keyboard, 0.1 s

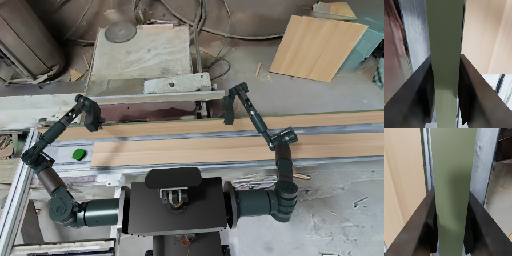R 211 1184 687, 0 100 -1, -6 1 100, 15. L -568 1171 637, -1 100 -1, 6 -1 -100, 15. Camera 1328, 0 88 47, 100 0 0

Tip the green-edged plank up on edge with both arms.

R> f1 x15 L> f1 x15
